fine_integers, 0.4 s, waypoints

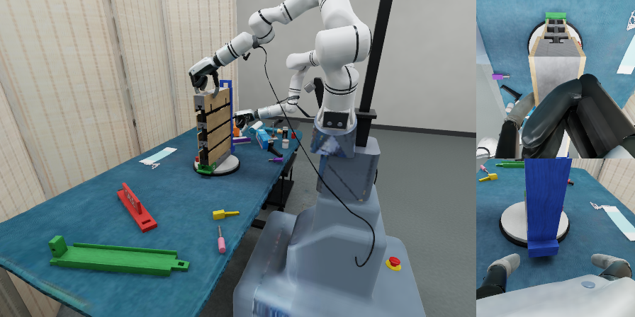R 479 -235 117, 24 85 -46, 97 -20 14, 89, tips -5 72 142, -12 149 152, -15 87 76, -34 79 72, -51 80 66. L 473 49 329, 2 -26 -97, 100 3 1, 50, tips 4 86 131, 20 131 151, 21 87 84, 37 78 73, 54 80 67. Camera 1 906 486, 34 -85 -40, -93 -37 -1
47898,-23501,11694,-17144,-15223,-11670,8897,-499,7224,14240,-1230,14898,15229,-1541,8679,7637,-3421,7867,7248,-5137,8019,6619,47337,4851,32856,20411,21080,-2628,4961,372,8622,13083,2005,13082,15119,2123,8669,8372,3704,7765,7258,5435,8028,6732

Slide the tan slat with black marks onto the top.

47908,-23522,11699,-17136,-15217,-11670,9206,-500,7244,14230,-1238,14841,15237,-1540,8679,7636,-3421,7867,7247,-5137,8019,6619,47353,3961,32846,20465,21016,-2647,0,375,8605,13104,2007,13061,15117,2123,8669,8372,3700,7768,7250,5433,8028,6729
